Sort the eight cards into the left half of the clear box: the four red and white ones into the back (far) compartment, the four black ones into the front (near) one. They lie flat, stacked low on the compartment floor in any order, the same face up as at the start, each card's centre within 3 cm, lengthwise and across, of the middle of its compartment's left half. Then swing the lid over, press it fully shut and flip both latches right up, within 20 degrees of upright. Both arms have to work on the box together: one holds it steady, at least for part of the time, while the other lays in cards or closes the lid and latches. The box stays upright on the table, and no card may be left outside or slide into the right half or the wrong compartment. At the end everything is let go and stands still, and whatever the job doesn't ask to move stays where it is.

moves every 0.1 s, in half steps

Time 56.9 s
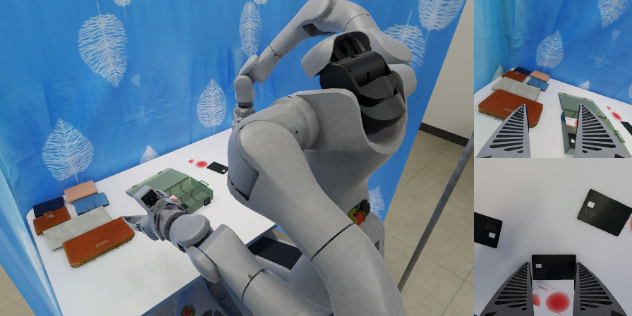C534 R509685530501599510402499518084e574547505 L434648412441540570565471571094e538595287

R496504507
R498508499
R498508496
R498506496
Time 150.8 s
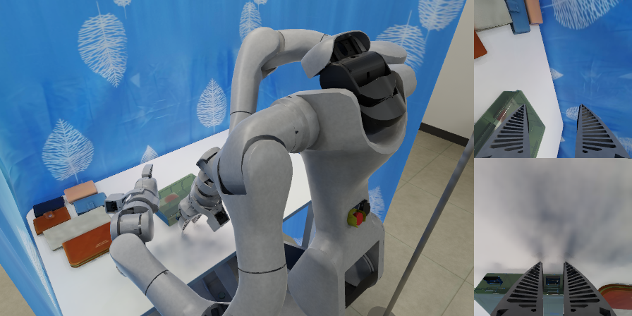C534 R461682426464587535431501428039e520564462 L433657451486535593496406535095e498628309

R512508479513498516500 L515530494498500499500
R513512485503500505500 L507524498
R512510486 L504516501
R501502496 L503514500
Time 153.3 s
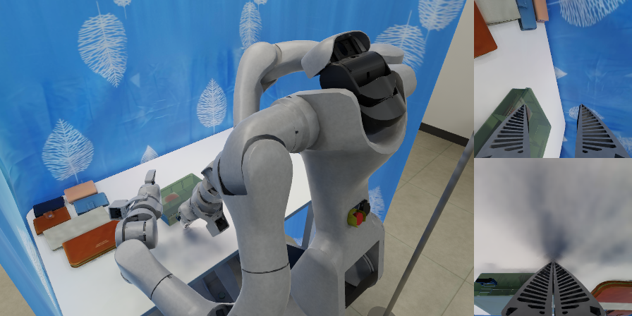C534 R459684428461584538430499429000e521571463 L434661451486535593496406534095e500629309

R495486522 L501506498
R497478513 L501506498
R494472513 L503506497
R493474518 L503506497
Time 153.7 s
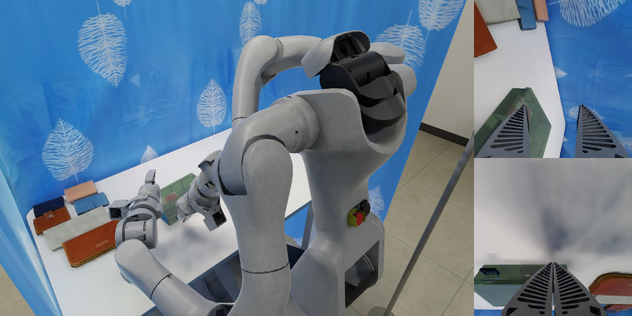C534 R457679430460584538430499428000e521568464 L434661451486535593496406534094e500629309

R494482519 L503506497
R496488517e499476502 L503506497
R496492517e498478499 L503506497
R495494512 L503506497
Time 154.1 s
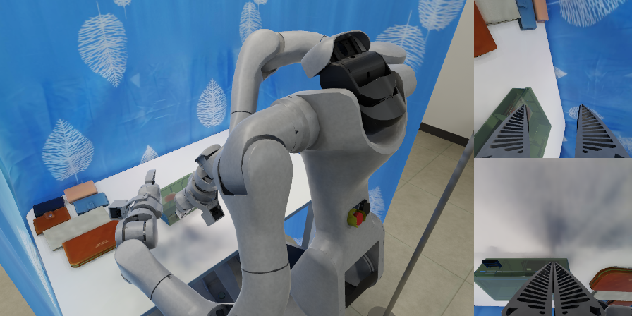C534 R456677432461584538430500428000e521564464 L434661451486535593496406534094e500629309

R499498507 L503506497
R517500496 L503506497
R536500486 L503506497
R557510507 L503506497
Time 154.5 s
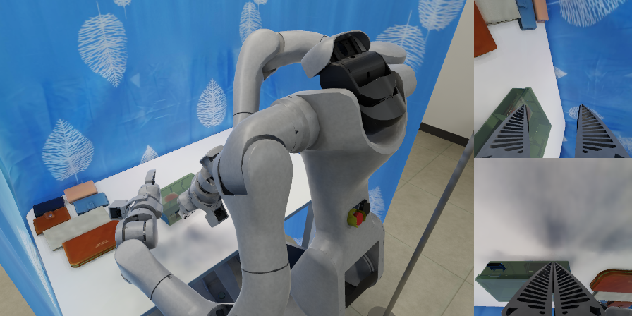C534 R460678430461584538430500429000e521564465 L434661451486535593496406534094e500629309

R565518534 L503506497
R576524565 L503506497
R587526576e524484546 L501506498
R572520566e522486539 L501506498
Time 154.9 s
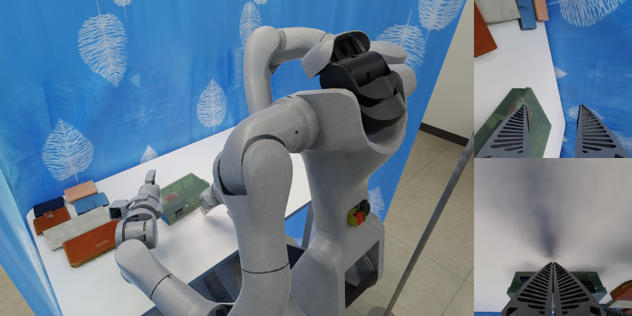C534 R475683441461584538430500428000e524562472 L434661451486535593496406534094e500629309

R551514554 L503506497
R524508543 L503506497
R508502541 L503506497
R500492528 L501506498
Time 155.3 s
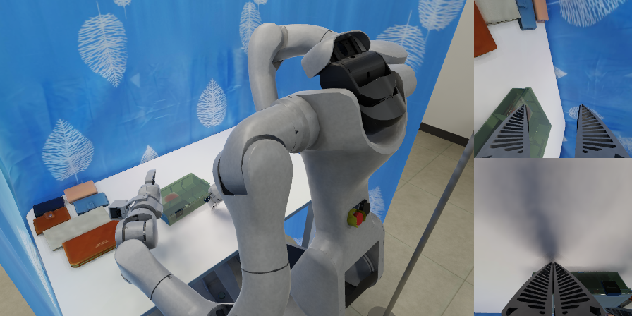C534 R479684449461584538430500429000e527561477 L434661451486535593496406534094e500629309

R503484518 L501506498
R501476511 L503506497
R498472509 L503506497
R495476512 L503506497
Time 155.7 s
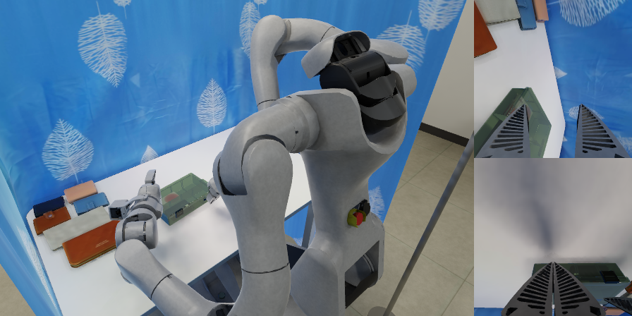C534 R477679451460583538430499428000e529556479 L434661451486535593496406534094e500629309

R497484516 L503506497
R496490517 L503506497
R496494515 L501506498
R498498509 L501506498
